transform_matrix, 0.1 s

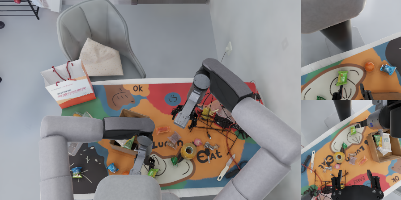R 372 -184 303, -28 20 -94, 56 83 0, 70. L 226 -19 114, -31 5 -95, 34 94 -6, 49. Camera 47 -30 1237, 42 -2 -91, -4 -100 1
right matrix: -0.776 0.563 -0.283 0.372 0.528 0.827 0.195 -0.184 0.344 0.002 -0.939 0.303; gripper: 0.070
left matrix: -0.888 0.337 -0.315 0.226 0.338 0.940 0.051 -0.019 0.313 -0.062 -0.948 0.114; gripper: 0.049

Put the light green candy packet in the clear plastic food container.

right matrix: -0.775 0.564 -0.284 0.372 0.529 0.826 0.197 -0.184 0.345 0.003 -0.938 0.303
left matrix: -0.839 0.410 -0.358 0.193 0.424 0.905 0.043 -0.040 0.342 -0.115 -0.933 0.110; gripper: 0.050
